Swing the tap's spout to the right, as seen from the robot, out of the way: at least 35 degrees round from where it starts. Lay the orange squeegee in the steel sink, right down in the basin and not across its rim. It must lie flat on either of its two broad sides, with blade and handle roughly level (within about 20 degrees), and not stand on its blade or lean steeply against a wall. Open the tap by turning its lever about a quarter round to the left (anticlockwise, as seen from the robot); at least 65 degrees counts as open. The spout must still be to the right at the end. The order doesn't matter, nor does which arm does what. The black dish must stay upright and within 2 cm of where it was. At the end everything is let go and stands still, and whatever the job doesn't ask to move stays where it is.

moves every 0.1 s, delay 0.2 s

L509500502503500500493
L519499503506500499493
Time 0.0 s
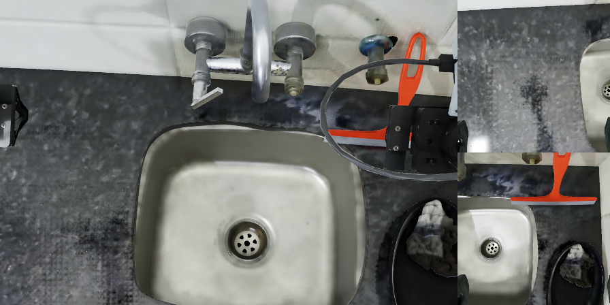C568 R558625305502587550600500496098 L422627315503589545600501491098

L532499505510499499479
L539494507515498498483
L541492510518496498491
L525491511515494498500
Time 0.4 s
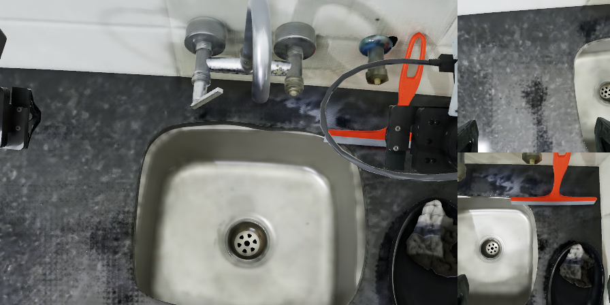C568 R558625305502587550600500496098 L429629315504588547599502487080

L524491513515493497482
L527491515516492497482
L538492513517494497490
L529490512515494497500
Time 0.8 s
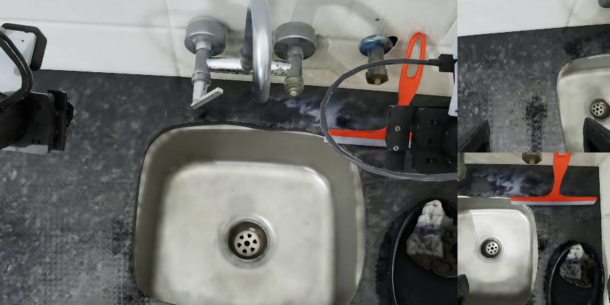C568 R558625305502587550600500496098 L441629317506581558599502487063

L525488514517492496482
L527489514518492496482
L536490513519494496490
L528488512516494496500
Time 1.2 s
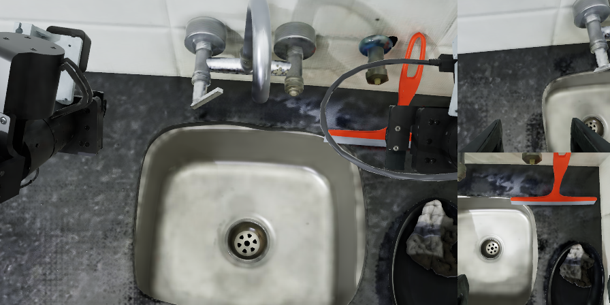C568 R558625305502587550600500496098 L453629319506574567599503487045

L526486514517493496482
L529488516518493496482
L538493515518494497490
L530494513514494497500
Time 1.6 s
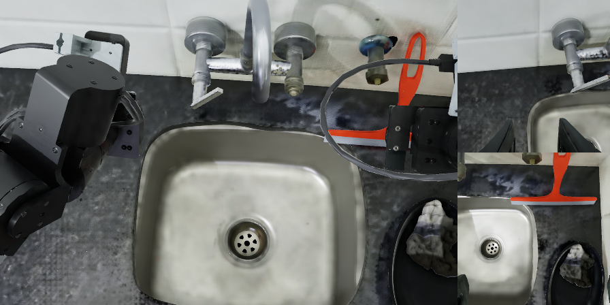C568 R558625305502587550600500496098 L464627321507563577599503488027

L529491514515493496485
L530489514517493495485
L537490514518494495494
L529493511514495496500
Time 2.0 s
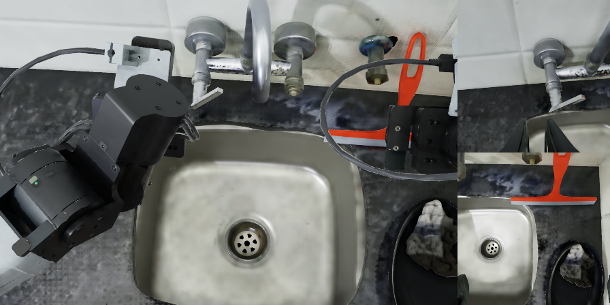C568 R558625305502587550600500496098 L476627324507553585599504489010

L529492511512495496494
L531491510511495496494
L535492508510496496500
L540491508508496496500
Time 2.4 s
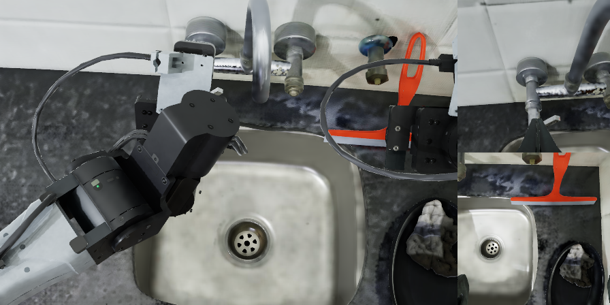C568 R558625305502587550600500496098 L487628326506543590599505491000

L540486508507496495500
L531483507506496494500
L531487508504496495500
L532490509503496496500
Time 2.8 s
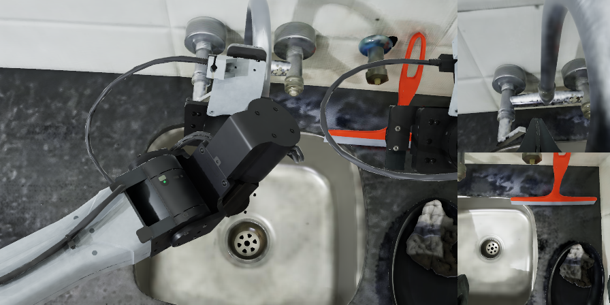C568 R558625305502587550600500496098 L501630328506539592599506491000

L541491512502498497500
L544497513
L541499517
L538499520
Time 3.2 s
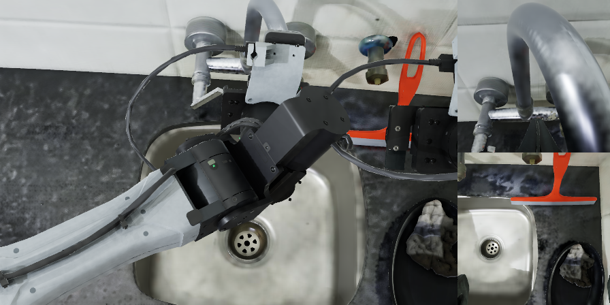C568 R558625305502587550600500496098 L511627332504536593600504494000

L530498519
L523499516
L505499502501501501514
L493500490503502503506
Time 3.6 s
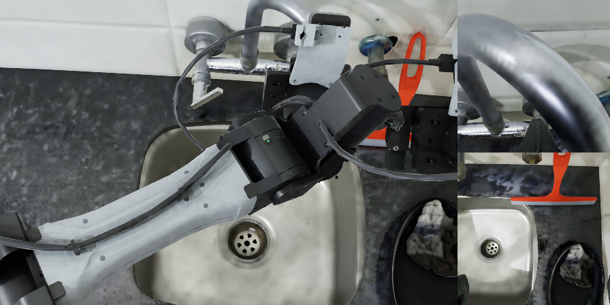C568 R558625305502587550600500496098 L523627338504536593600504494000

L480502479505503505506
L471495473507503506500
L471483472510503504500
L470484477513503505509
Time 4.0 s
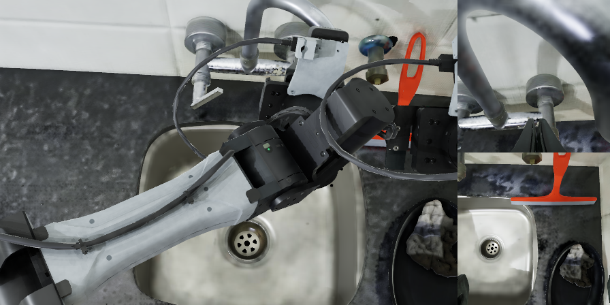C568 R558625305502587550600500496098 L520634336503537593599511492006

L468495483514502508509
L474501489512501508505
L478506496513501510511
L479508500514502510511
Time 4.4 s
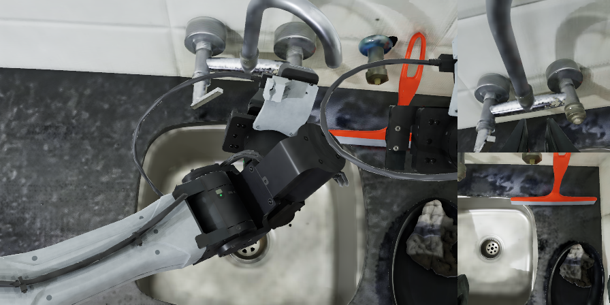C568 R558625305502587550600500496098 L510636327504530595597521489015

L478509501513502510506
L478509502514502510511
L476506505516501509511
L477504504515501508506
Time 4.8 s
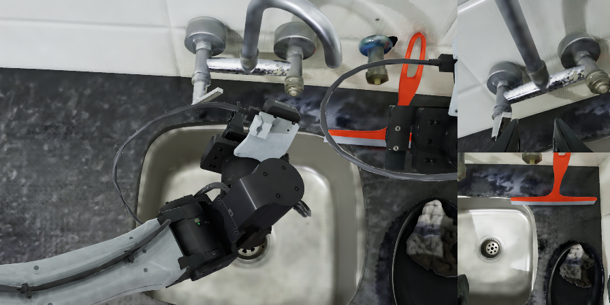C568 R558625305502587550600500496098 L503646325504524597592537487028

L479502504514501507511
L485499504513502506511
L487502504512502505506
L490505504509502506500
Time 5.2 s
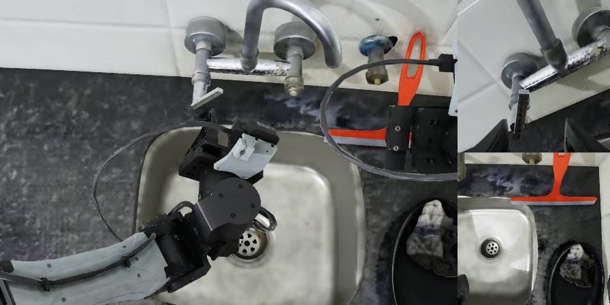C568 R558625305502587550600500496098 L495653326503514599586550490044

L493503503508502504500
L496499502507502502500
L497499502506502501500
L496501502505502501500
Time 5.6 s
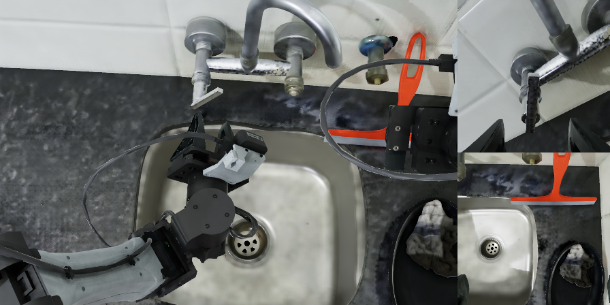C568 R558625305502587550600500496098 L491656326503507600582557493046

L495502502504502502500
L495504501504502503500
L496505501504502503500
L497503501503502502500
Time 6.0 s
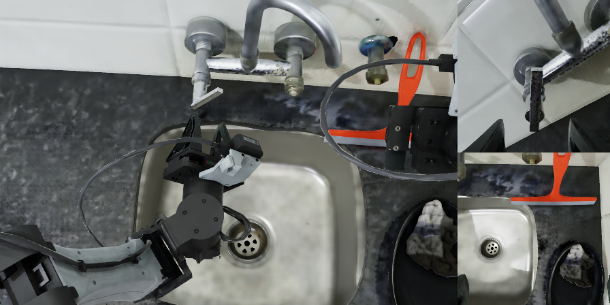C568 R558625305502587550600500496098 L490657326504504600580559495046

hold
L500497501
L500498501
hold
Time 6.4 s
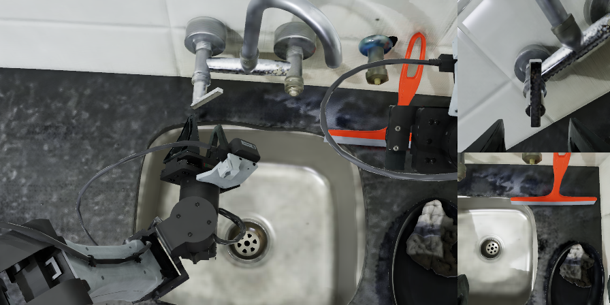C568 R558625305502587550600500496098 L489659327504502600578562495046

hold
hold
hold
hold
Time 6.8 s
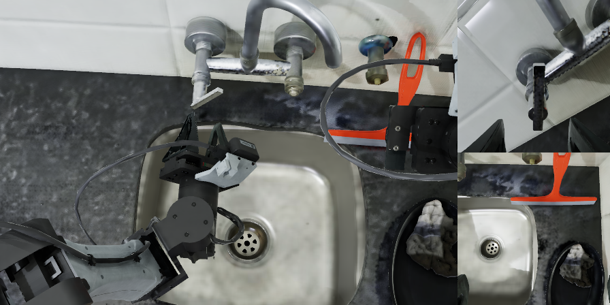C568 R558625305502587550600500496098 L489658327505501600579561495046

hold
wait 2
L501500509
L503500518
L505498526500500501500
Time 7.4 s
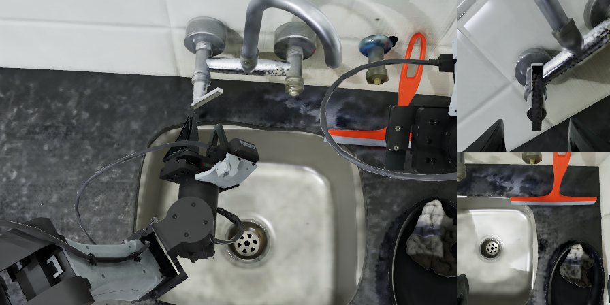C568 R558625305502587550600500496098 L489658327506501600579561495046

L509494529501501501500
L510494525501502501493
L510496522500502501492
L509497515499502501489
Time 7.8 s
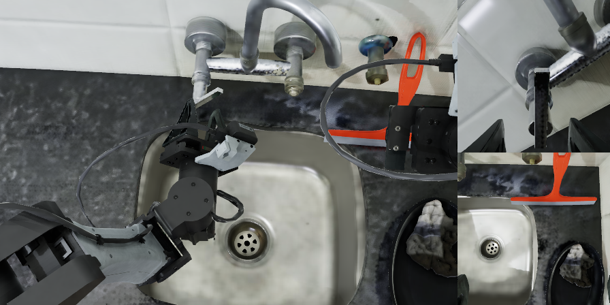C568 R558625305502587550600500496098 L488659334504501600579562496045

L509497512499502501493
L507497507500501501463
L506498505500501501466
L504497503500500500487
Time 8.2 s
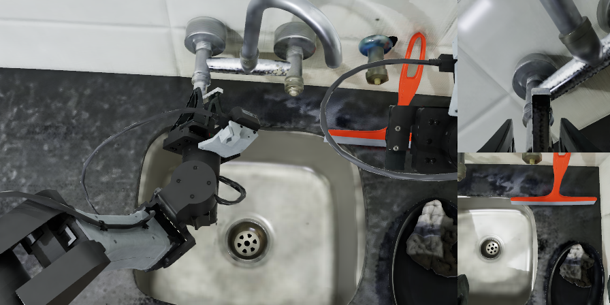C568 R558625305502587550600500496098 L490659339505501600578563495023

L503497503500499500488
L503496503500499500488
L503497503
L501496503500499493490
L500494504499499486490
L498493504499500478490
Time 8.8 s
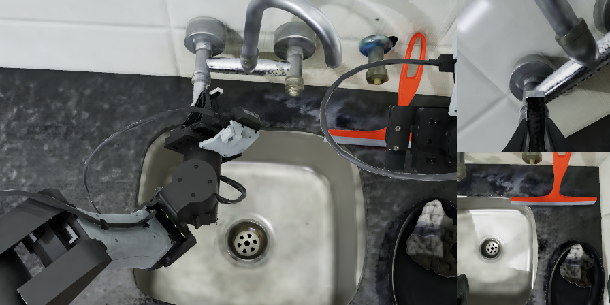C568 R558625305502587550600500496098 L490659339506502600578563495013

L496493504498500472490
L495493504498501468490
L494493504498501466490
L494493504498502465490
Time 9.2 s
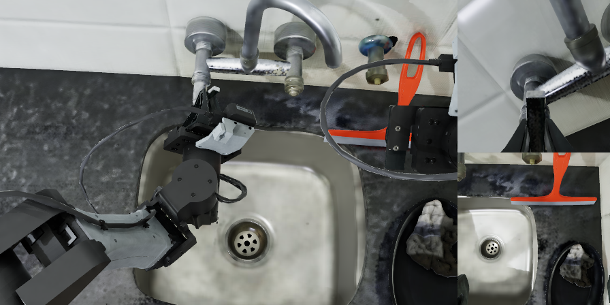C568 R558625305502587550600500496098 L489658339504502600586550496013

L493494504498502464490
L493494504498502464490
L492495504498502464490
L492496504498502464490
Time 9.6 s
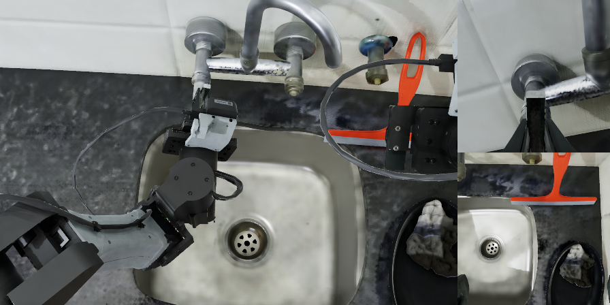C568 R558625305502587550600500496098 L488658339503502600597524496013

L491496504499502464490
L491497504499502464490
L491497504499503464490
L491498504499503464490
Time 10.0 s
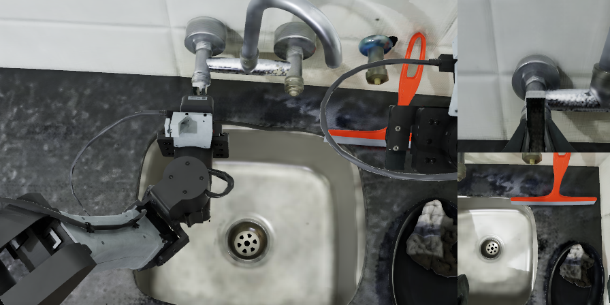C568 R558625305502587550600500496098 L486658339503503600600495497013

L491499504499503464490
L491500504499502465490
L491500504499502465490
L491501504498502465490
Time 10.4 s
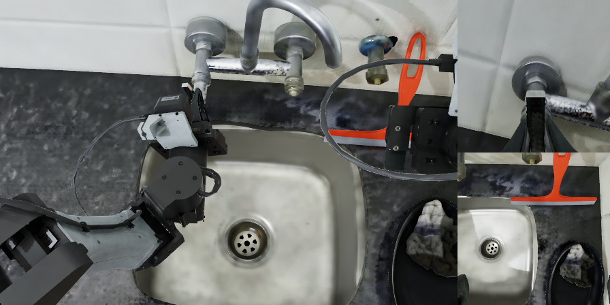C568 R558625305502587550600500496098 L484658339504502600593465497013

L491502504498502465490
R502506503502500500500 L491502503499502468490
R504512506504500500500 L492502503499502470490
R508524512508500500490 L493501503499501478529
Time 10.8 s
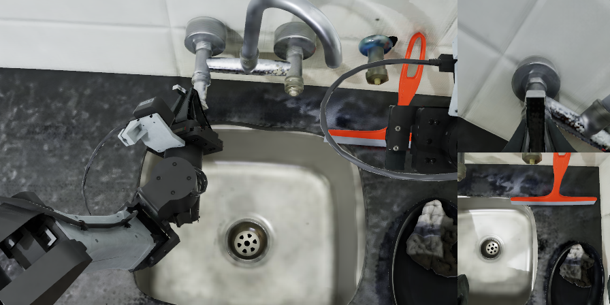C568 R558625305502587550600500496098 L482659339505503600578438498013

R511530517512500499490 L494500503500501486529
R510523518513499499495 L495499503501501492523
R511520524516498498493 L499498493501502495500
R512519528519498498493 L500497485501502496500
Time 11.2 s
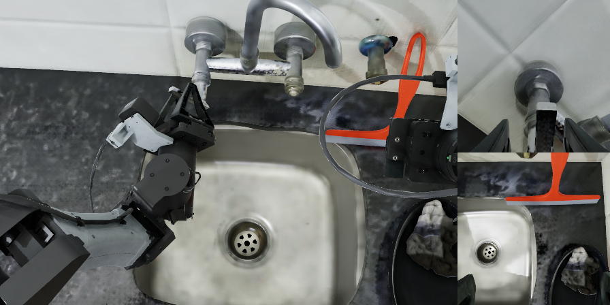C568 R560636306503586552600501494089 L480660341504503600566425499040

R511519525518498498500 L498496483501502497500
R512519526518498498493 L492490473500502499500
R513518530520498497493 L489481466501503500500
R512516527519498497500 L488481466501503500500
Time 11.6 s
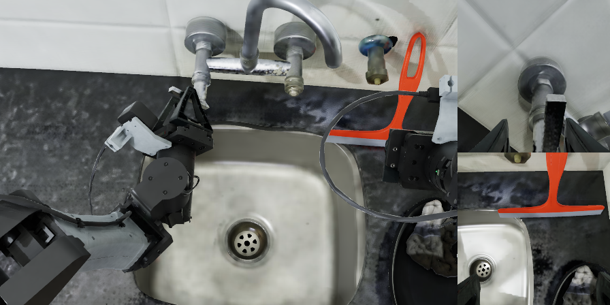C568 R564647311503580560600501493081 L479661339505504600565424499040

R512517527519498497492 L482480471498505506515
R514516529521498496492 L477483475495508513515
R513513526519498497500 L478487478494508515508
R512516527519498497493 L478488479493511519512
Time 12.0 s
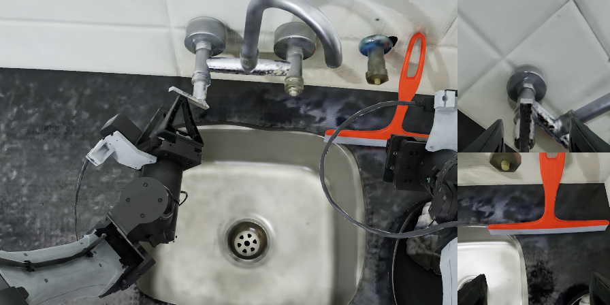C568 R567657316504572569600502493071 L476652330509501600564423495051

R513516530519497497493 L480499480489513523512
R511516527517498497500 L482505481488513523507
R509511526514498497495 L485504481489513521512
R507502525512498497495 L492505484490513520512
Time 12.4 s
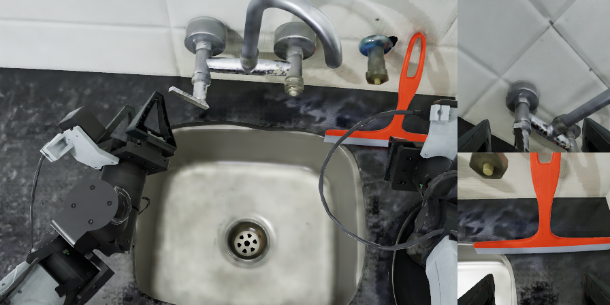C568 R570667322504563578600502493062 L467640325515503599571431491066

R506499524511499498500 L494504486491512517507
R503502519508499499500 L495501487493511514500
R501504514506499500500 L496500488494509511500
R500503510505499500500 L498500490496508509500
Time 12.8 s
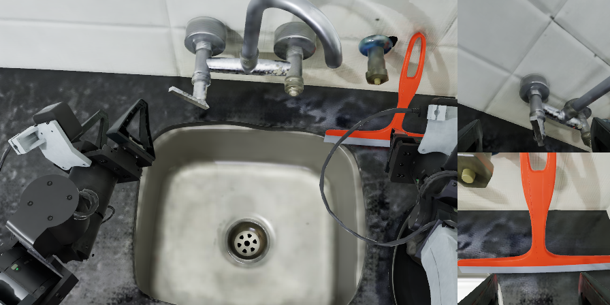C568 R573671328506556582600500493057 L461638321522513597581442489078

R499503508504499500500 L499499491497507507505
R498503507 L498496492498506505505
R498504507 L497493492499505504500
R497506507 L497490492500505504500
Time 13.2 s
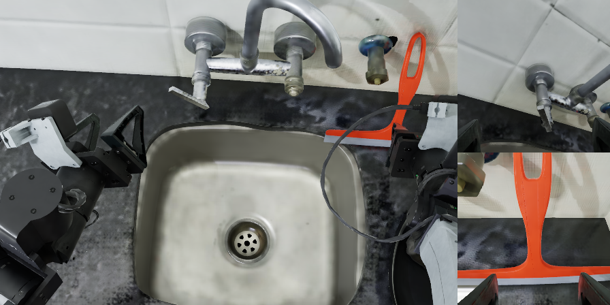C568 R574672331506553584600499493057 L460638319527521594584448488081

R498506507 L497489492501505504500
R498504506 L498492493501504503500
R499501504 L500494494501503502500
R498499503 L501495495
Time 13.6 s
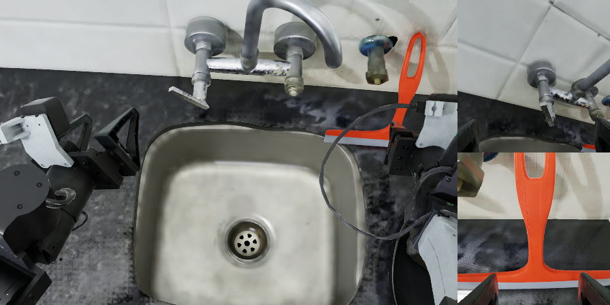C568 R574674332506553584600499494057 L458637318528524593586451486083

R498499503 L501494496
R498500503 L501492497503502499500
R498500503 L501491497503501499500
R499500502 L500492498503501499500
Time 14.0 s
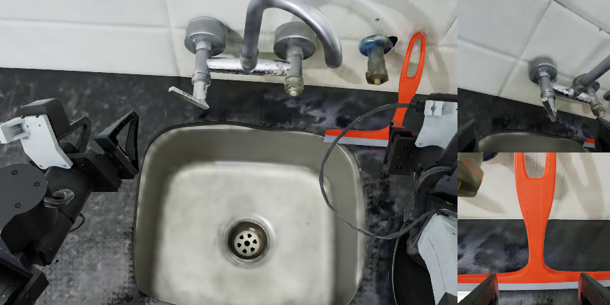C568 R574674332506553585600499494057 L458637318529526592587452486083

L500494499
L500497500
L500498500
R499502499 L500498500
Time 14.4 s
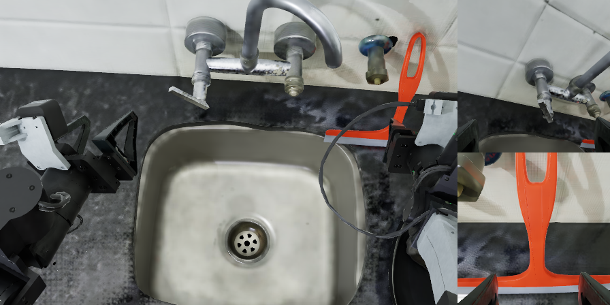C568 R574674333506552585600499494057 L458636317530524592586452484083

R499502499 L500498501
R499502499
hold
hold
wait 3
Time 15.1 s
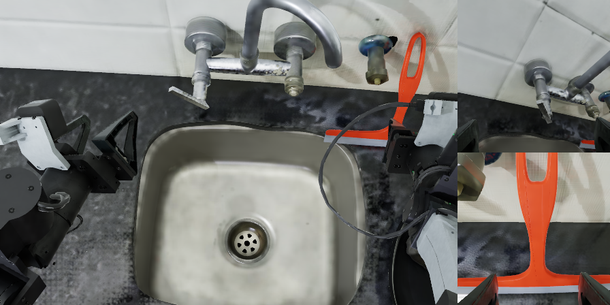C568 R574674333505552585600500494057 L458635317531523592586452483083

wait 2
R501505508499500500493
R502510517499500500493
R503513525499500500494
R506507531
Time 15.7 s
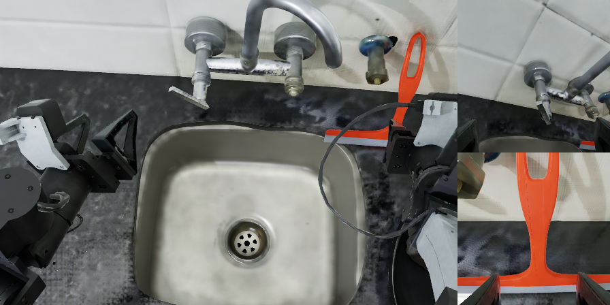C568 R573676333504553584600501494053 L458635317531523592586452483083

R509498532504501497495
R510495531505502496500
R509494525505502496495
R508493520504502497500
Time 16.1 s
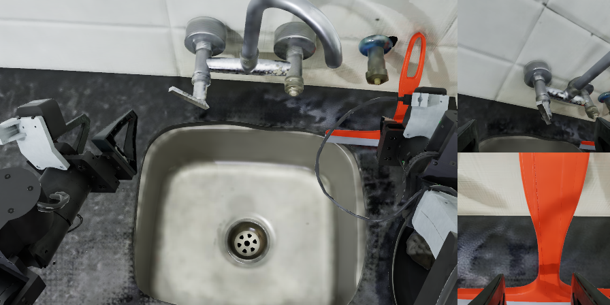C568 R572684340501557582600503496046 L458635317531523592586452483083

R508491515504502497495
R508490513503502497500
R507490511503502497460
R507490509503502498460
